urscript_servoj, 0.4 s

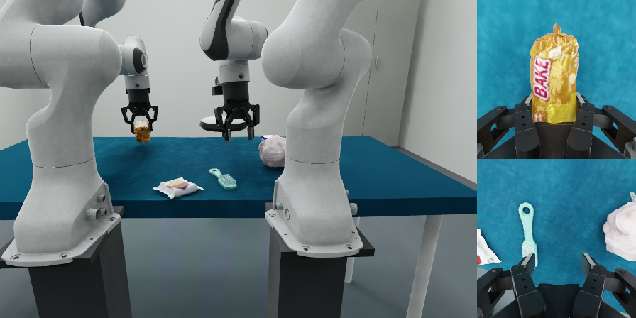R joints 36 -12 -12 -160 -4 137 -40, 294 -116 118, -18 -8 -98, 37 -93 1, 62. L joints 1 27 -1 -115 0 142 -59, 604 245 78, -1 -1 -100, 23 -97 1, 50. Camera -626 -64 339, 95 -5 -30, -5 -100 0
servoj([0.6253, -0.2166, -0.2176, -2.7976, -0.0679, 2.3861, -0.6919]) # right
rq_move(68) # right
servoj([0.0108, 0.4641, -0.0240, -2.0133, 0.0077, 2.4741, -1.0325]) # left
rq_move(105) # left

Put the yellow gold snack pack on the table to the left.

servoj([0.7293, -0.1348, -0.1359, -2.8276, 0.0687, 2.4621, -0.5855]) # right
servoj([0.0973, 0.4867, 0.0036, -1.9805, -0.0100, 2.4639, -0.9078]) # left
